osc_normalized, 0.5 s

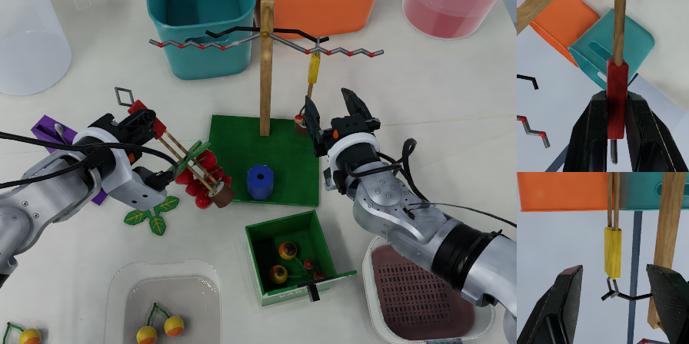R 431 -155 188, 97 15 -19, -15 99 0, 47. L 416 82 196, 78 -40 -49, -2 77 -64, 12. Camera 80 -32 682, 45 -4 -89, -9 -100 0

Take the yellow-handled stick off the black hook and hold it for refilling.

[0.000, 0.002, 0.001, 0.000, 0.000, 0.000, -0.12, 0.058, -0.053, 0.000, 0.453, -0.319, -0.026, 1.00]
